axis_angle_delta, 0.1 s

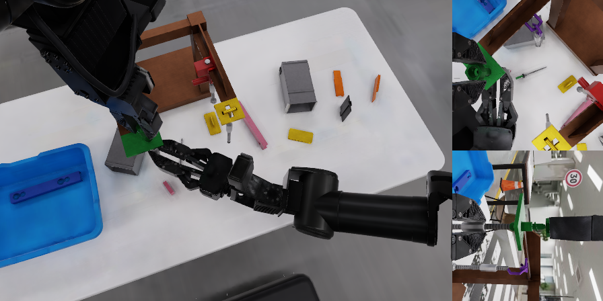R 488 77 202, 68 73 1, 73 -68 0, 13. L 492 78 315, 0 -1 -100, -65 -76 1, 22. Camera 227 17 817, 33 -11 -94, -32 -95 0

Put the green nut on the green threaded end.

right position: 0.0 0.0 0.0; rotation: -0.82 0.21 -0.53 0.1; gripper: 0.0
left position: 0.0 0.1 -0.5; rotation: 0.87 0.19 -0.46 0.3; gripper: 0.0
